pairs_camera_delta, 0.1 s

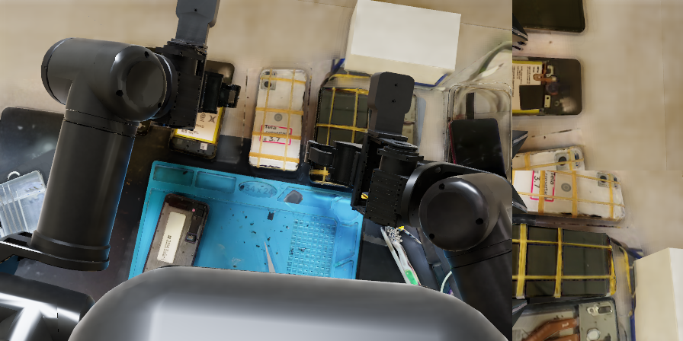R 125 -26 926, -18 -19 97, 97 14 20, 83. L -83 -119 919, 5 -10 99, 98 19 -3, 84. Camera 934, 0 -17 -98

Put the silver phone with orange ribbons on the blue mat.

R: position x=+0 y=+3 z=+6 rotation rx=-0.2 ry=+0.1 rz=-0.1 grip=+1 | L: position x=+0 y=+0 z=+0 grip=-1
